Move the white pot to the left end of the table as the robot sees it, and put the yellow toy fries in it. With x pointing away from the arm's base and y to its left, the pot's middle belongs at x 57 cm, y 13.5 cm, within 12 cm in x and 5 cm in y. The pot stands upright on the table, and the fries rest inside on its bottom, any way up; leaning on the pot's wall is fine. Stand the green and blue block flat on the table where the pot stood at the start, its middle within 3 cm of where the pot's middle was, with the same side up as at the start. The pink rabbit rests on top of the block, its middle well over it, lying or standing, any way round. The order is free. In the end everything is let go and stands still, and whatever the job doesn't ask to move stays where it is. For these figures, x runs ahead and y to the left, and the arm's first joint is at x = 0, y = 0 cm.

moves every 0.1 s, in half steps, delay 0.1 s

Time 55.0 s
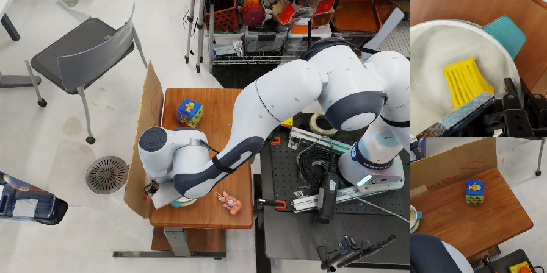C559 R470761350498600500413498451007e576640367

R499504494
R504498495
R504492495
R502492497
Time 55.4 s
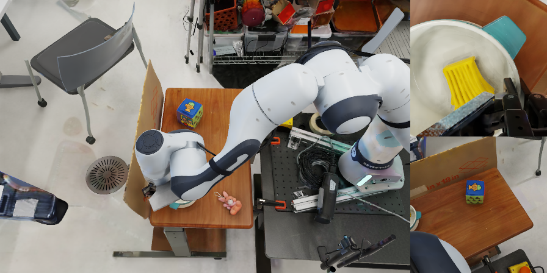C559 R470763349500600501412500452007e574642366

R504494498
R504498501
R504500501
R504500501
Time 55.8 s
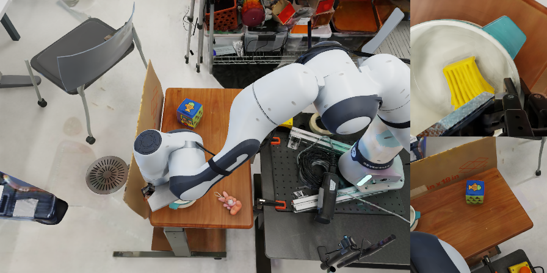C559 R470762349500600501412501452007e574642366

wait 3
R496510502
R486522505
R486530505
R486534505
R484526505499500502525
R482518504498500503525
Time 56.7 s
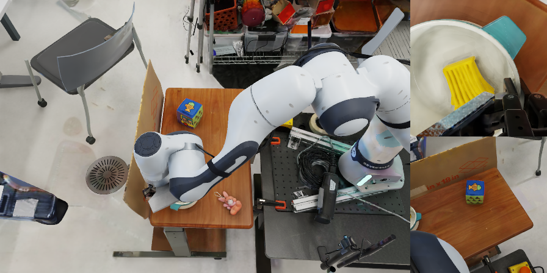C559 R470765349502600501412502452007e574643366

R479508505499498504524
R480506503499498504515
R480490503499498504506
R483476503
